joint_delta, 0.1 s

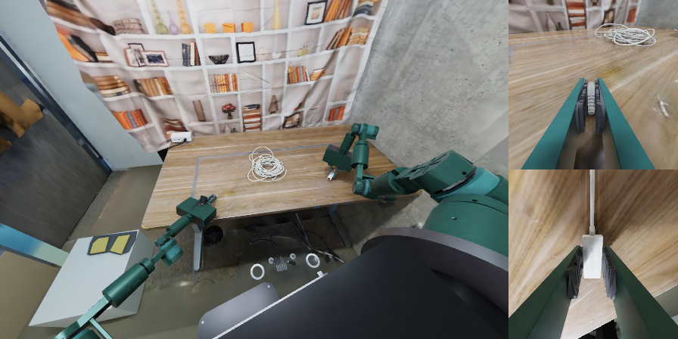R joints -75 56 145 -74 7 109 19, 472 -707 39, 1 -1 -100, -89 -45 0, 21. L joints 53 101 -49 -34 23 0 -41, 588 -39 28, 62 -70 -35, -75 -66 0, 9. Torso joints 13. Base. Head -24 45. Camera 53 -31 726, 65 -29 -71, -40 -92 0

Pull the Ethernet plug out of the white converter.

R496504501508501487499479 L500504492508503494505491 B500500500
